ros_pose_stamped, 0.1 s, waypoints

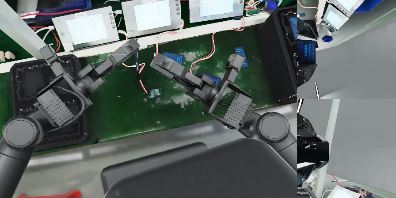R 365 -41 233, 64 73 22, 22 10 -97, 54. L 411 5 249, 45 -89 4, -24 -7 97, 50. Camera 151 26 850, 20 -4 -98, -22 -98 0
right_pose: {position: {x: 0.3648, y: -0.0410, z: 0.2333}, orientation: {x: -0.595, y: 0.189, z: -0.314, w: 0.716}}
right_gripper: {position: 0.0544}
left_pose: {position: {x: 0.4114, y: 0.0053, z: 0.2489}, orientation: {x: 0.687, y: 0.075, z: 0.253, w: 0.677}}
left_gripper: {position: 0.0505}

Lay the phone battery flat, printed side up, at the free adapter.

right_pose: {position: {x: 0.3465, y: -0.1337, z: 0.2630}, orientation: {x: -0.600, y: 0.186, z: -0.316, w: 0.711}}
right_gripper: {position: 0.0547}
left_pose: {position: {x: 0.4081, y: 0.0074, z: 0.2172}, orientation: {x: 0.719, y: -0.097, z: 0.258, w: 0.638}}
left_gripper: {position: 0.0358}
